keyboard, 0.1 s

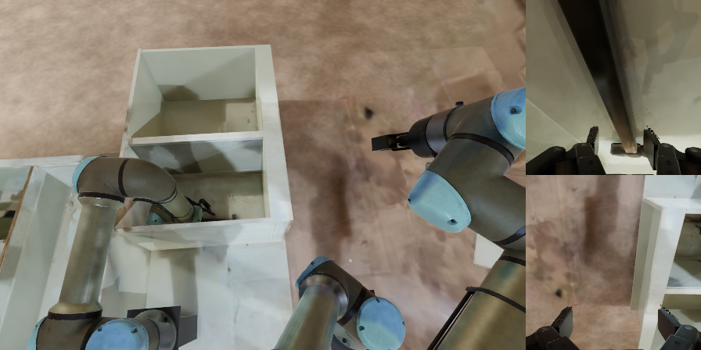R 300 538 336, -5 90 44, -100 -1 -9, 88. L -265 1319 389, 68 70 -21, 22 9 97, 49. Camera 1402, -1 90 43, 100 1 0

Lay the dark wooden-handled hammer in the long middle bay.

L> f4 x5
